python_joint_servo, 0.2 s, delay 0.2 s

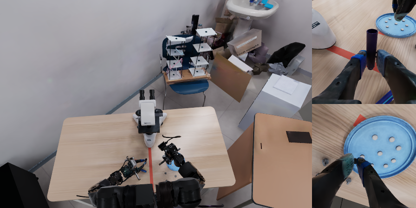R joints 22 22 -37 74 28 5 -80, 260 -130 54, -1 1 -100, 54 -84 -1, 8. L joints -18 -30 67 48 -17 -19 -48, 261 32 77, 46 -87 -19, -89 -46 -2, 13. Camera -114 -37 1285, 56 -3 -83, -9 -100 -2
right.servo_j([0.389, 0.381, -0.646, 1.291, 0.494, 0.094, -1.397])
right.gripper.move(0.008)
left.servo_j([-0.321, -0.518, 1.174, 0.836, -0.300, -0.339, -0.839])
left.gripper.move(0.013)

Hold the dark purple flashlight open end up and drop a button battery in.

right.servo_j([0.465, 0.327, -0.679, 1.400, 0.497, -0.001, -1.558])
right.gripper.move(0.004)
left.servo_j([-0.317, -0.369, 1.171, 0.624, -0.290, -0.302, -1.039])
left.gripper.move(0.000)
